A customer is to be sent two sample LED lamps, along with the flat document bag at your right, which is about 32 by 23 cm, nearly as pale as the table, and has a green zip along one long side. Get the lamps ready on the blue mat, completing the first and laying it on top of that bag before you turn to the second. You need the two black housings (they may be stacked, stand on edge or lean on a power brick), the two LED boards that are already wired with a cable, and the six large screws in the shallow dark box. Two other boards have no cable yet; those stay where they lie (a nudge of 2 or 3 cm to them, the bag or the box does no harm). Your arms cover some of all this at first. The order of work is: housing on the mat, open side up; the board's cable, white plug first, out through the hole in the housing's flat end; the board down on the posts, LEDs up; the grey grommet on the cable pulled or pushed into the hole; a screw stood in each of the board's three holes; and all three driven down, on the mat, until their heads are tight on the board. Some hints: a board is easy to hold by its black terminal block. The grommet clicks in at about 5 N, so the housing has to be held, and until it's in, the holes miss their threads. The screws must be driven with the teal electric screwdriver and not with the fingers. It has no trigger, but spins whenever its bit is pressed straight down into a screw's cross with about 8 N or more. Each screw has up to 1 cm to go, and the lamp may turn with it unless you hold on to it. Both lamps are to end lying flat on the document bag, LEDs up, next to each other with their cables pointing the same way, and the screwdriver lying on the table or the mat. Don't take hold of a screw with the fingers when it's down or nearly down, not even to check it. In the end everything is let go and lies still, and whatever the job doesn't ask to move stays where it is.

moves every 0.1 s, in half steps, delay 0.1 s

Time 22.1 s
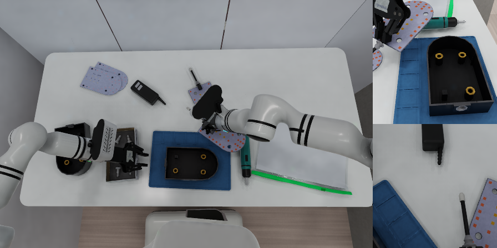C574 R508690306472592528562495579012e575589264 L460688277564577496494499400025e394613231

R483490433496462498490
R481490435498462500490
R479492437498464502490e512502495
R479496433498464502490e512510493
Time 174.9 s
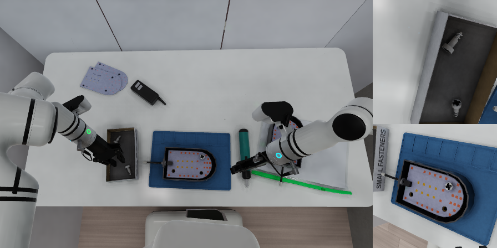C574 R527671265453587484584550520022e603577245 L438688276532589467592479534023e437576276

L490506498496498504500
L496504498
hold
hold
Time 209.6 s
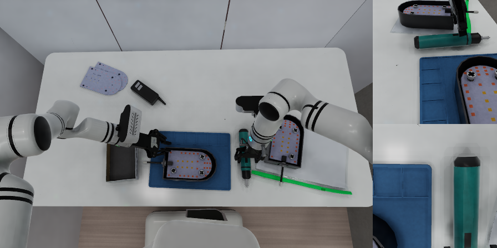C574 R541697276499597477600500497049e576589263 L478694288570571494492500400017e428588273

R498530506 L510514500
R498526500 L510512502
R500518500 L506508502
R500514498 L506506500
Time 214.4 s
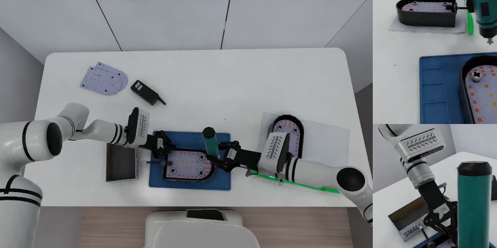C574 R509671279417547530545523586032e599614208 L482698288570571495492500400003e430592272

R474484505533500520490e434556455
R474496505531500517490
R476500507529502517490
R488504505516502511490
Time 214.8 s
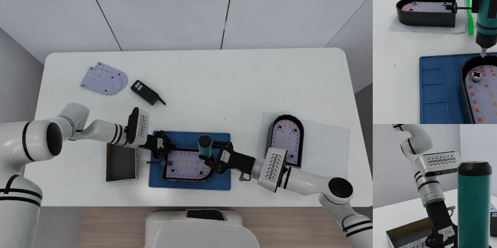C574 R503669280412528538541504591032e588624200 L482698288570571495492500400003e430592272

R496508502504502506490
R500508504
R498510502
R498508504
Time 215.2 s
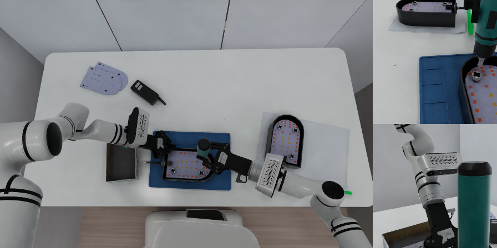C574 R502672280411524540542502591032e582627200 L482698288570571495492500400003e430592272

R498508502
R500508502
hold
R500496504
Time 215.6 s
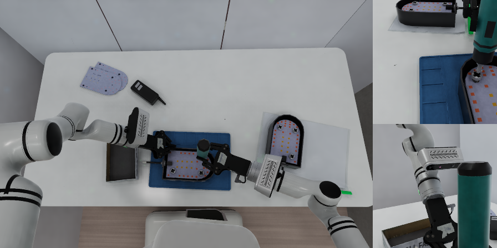C574 R502675280411524540542502591032e581628201 L482698288570571495492500400003e430592272

R498494504
R498494502
R498494502
R498492502
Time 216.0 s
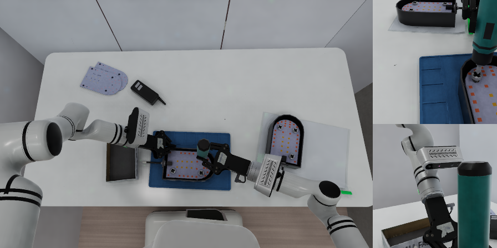C574 R502675280411524540542502591032e581628201 L482698288570571495492500400003e430592272

R500494502
hold
hold
hold
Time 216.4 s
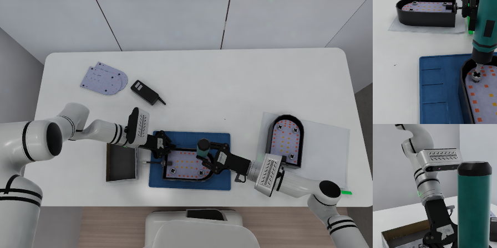C574 R502674280411523540542502591032e581628201 L482698288570571495492500400003e430592272

hold
R500506498502500498490
R500510498504500498490
R500516498
R502516498
R502514500
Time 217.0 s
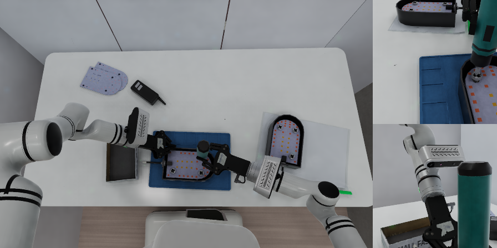C574 R502676280411523540541500591032e580629202 L482698288570571495492500400003e430592272

R502514500498500498490
R504518498
R504520496
R504518496
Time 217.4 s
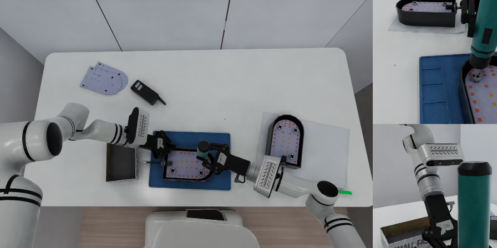C574 R502677280411522540541500591032e579629203 L482698288570571495492500400003e430592272

R502512498
R504510498
R504508498
R504508498
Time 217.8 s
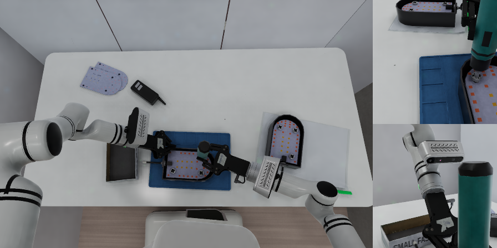C574 R502678280411523540541500591032e579629203 L482698288570571495492500400003e430592272

R502508498
R502508500
R502510500
R502510500
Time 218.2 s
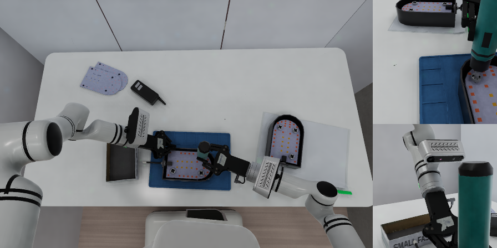C574 R502678280411523540541500591032e579629203 L482698288570571494492500400003e430592272

R502510500
R502508500e510496502
R502504500e510496502
R500506500
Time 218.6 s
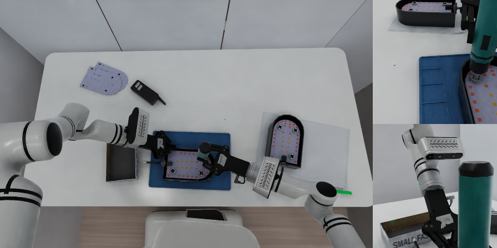C574 R503680280412523540542500591032e579629203 L482698288570571494492500400003e430592272

R500508500
R500510500
R502512502
R502512500
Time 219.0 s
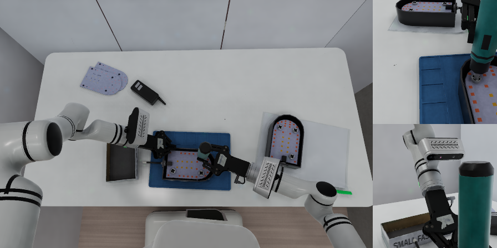C574 R503679280411523540541500591032e579629204 L482698288570571494492500400003e430592272

R502514500
R502514500
R502514500
R502514500
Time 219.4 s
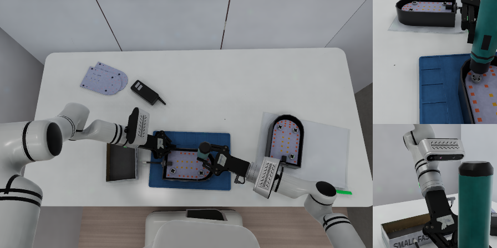C574 R503679280411522540541500591032e579629204 L482698288570571494492500400003e430592272

R502514500
R502514500
R502514500
R502514500
R502514500
R504514500
R504514500
R502486500
R500460500500500500490
R495460478504492502490
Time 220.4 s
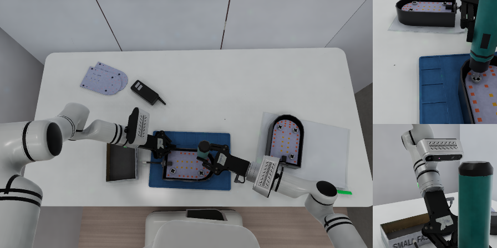C574 R503678280412523540542501591032e580628203 L482698288570571494492500400003e430592272

R490474461502486502490
R490482457500484502490
R493486476500490502490
R493492482500492502490
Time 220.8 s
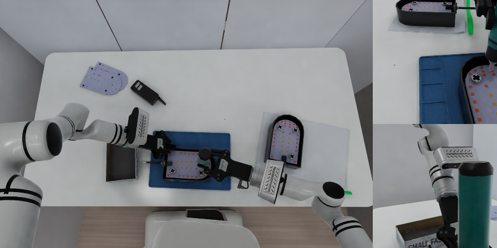C574 R502674274409523534535500594032e584626201 L482698288570571494492500400003e430592272

R491494480502492502490
R493496478502492502490
R493496482500492502490
R495496484500492500490
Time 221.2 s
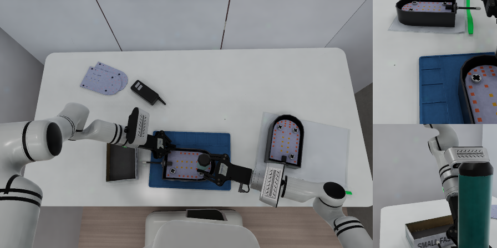C574 R502674270407523530530500595032e584626202 L482698288570571494492500400003e430592272

R493494484500492502490
R493494484500494502490e494504500
R493494488500494502490e492504498
R494490496
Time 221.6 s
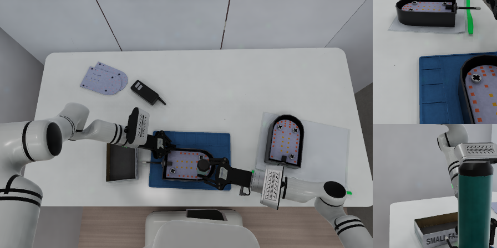C574 R502675267406525525526500597032e585626202 L482698288570571494492500400003e430592272

R496490500
R496492500
R494492500
R494492500
R496492500
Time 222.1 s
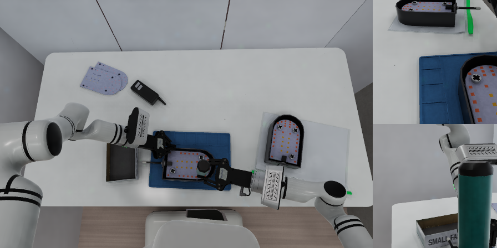C574 R501675267406524524525501597032e584626202 L482698288570571494492500400003e430592272

R498494500
hold
hold
hold
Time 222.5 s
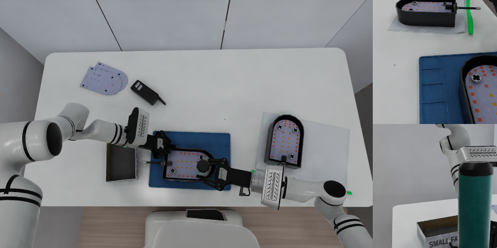C574 R501674267406523524525500597032e584626202 L482698288570571494492500400003e430592272

R500502500
R500506500502502498490
R500512500
R500516500
R502518498
R504516500498500498490
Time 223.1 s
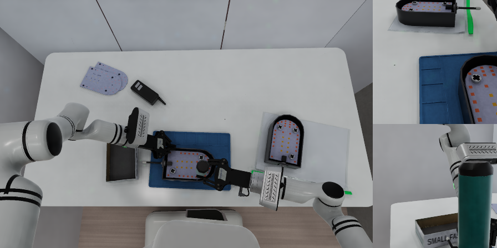C574 R501676267406524525526499597032e583627202 L482698288570571494492500400003e430592272

R504516498
R506520498498500494490
R506518496
R506516496
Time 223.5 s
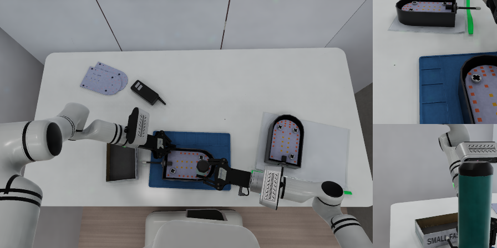C574 R501677267406524525526500597032e583627203 L482698288570571494492500400003e430592272

R504510500
R504510500
R504510500
R504508500
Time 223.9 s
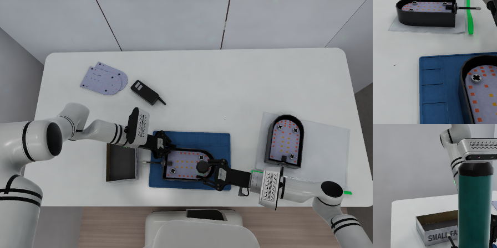C574 R501678267406525525525499597032e583627203 L482698288570571495492500400003e430592272

R504508500
R504508500
R504510500
R502510500
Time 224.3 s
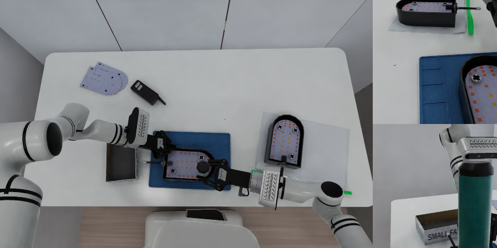C574 R501678267406525525526500597032e583627203 L482698288570571495492500400003e430592272

R502510500
R502510500
R502510500
R500506500
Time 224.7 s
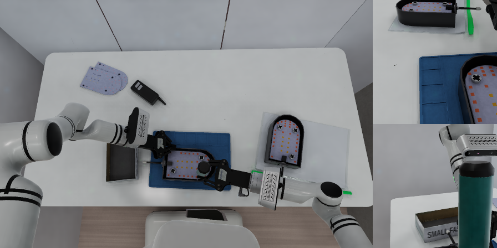C574 R502680267407526525526500597032e583627203 L482698288570571495492500400003e430592272

R500506500
R500508502
R500510502
R502512502
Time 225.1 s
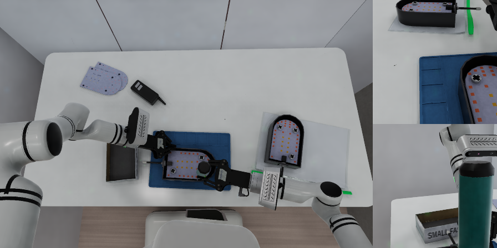C574 R501680267406525525526500597032e582627203 L482698288570571495492500400003e430592272

R502512502
R502512502
R502512500
R502512500
